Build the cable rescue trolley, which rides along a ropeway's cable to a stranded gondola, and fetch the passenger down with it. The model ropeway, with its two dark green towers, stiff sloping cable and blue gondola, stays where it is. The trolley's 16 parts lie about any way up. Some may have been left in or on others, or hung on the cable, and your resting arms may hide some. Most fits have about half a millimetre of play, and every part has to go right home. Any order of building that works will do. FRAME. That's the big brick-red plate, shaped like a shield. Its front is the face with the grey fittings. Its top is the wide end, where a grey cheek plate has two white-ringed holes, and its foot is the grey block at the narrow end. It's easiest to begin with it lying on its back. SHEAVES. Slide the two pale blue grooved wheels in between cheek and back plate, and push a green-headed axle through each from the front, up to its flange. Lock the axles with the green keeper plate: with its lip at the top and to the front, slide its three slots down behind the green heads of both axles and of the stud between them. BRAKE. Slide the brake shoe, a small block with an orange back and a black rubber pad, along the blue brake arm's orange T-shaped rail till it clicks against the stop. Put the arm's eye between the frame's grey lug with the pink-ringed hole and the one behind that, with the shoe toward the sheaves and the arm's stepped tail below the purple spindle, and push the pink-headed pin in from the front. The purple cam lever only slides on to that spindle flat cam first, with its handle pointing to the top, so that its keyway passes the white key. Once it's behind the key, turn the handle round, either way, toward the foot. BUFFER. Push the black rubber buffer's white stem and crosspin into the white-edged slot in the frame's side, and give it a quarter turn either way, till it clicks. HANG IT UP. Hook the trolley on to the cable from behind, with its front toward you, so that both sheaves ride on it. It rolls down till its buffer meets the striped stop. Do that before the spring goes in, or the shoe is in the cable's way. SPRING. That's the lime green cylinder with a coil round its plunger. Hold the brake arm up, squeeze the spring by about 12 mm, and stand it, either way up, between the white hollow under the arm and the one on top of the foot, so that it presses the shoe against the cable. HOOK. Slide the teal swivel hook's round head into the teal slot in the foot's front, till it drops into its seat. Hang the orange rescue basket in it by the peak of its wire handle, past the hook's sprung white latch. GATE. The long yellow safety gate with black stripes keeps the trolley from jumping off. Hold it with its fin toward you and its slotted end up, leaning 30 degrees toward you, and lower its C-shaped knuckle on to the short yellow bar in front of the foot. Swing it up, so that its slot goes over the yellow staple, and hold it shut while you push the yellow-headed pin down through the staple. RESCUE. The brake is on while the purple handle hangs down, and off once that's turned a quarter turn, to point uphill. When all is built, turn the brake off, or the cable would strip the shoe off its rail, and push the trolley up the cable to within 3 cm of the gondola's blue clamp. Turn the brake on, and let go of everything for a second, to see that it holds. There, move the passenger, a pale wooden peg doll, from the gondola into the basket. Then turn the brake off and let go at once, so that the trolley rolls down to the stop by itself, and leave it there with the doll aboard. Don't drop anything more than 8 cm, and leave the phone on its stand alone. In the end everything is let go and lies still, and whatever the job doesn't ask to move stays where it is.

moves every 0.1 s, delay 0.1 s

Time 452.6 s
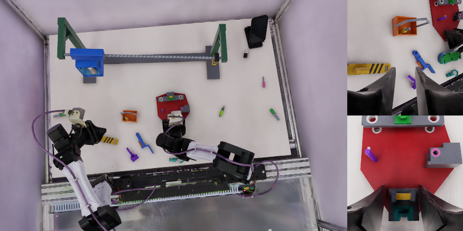C579 R497841309490548587599503510049 L424804293542561567587452490027

R503504498
R503503498
R504493487
R505483477
R506472467
R505460465
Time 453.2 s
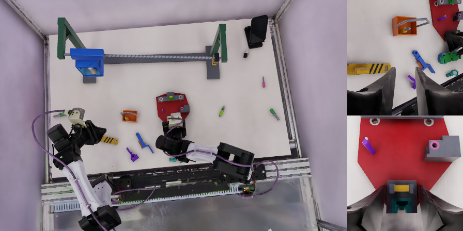C579 R498842305491550586599499511049 L424804293542561567587452490027

R505465478501502502500
R504475490501503502500
R504486499501504501500
R503490501501503501500
